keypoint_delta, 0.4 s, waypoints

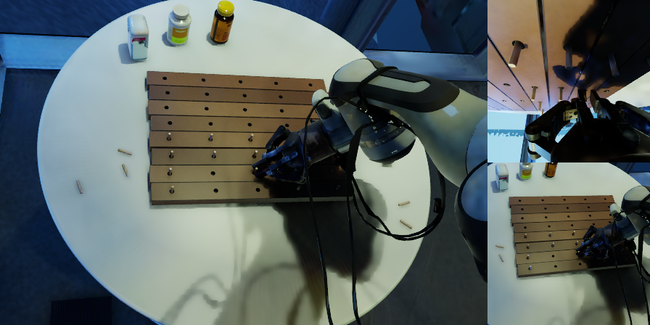R 213 811 457, -69 70 -18, 25 0 -97, 18. Camera 850, 19 85 49, 98 -21 0

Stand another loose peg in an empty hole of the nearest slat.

R502454497511510508509510508
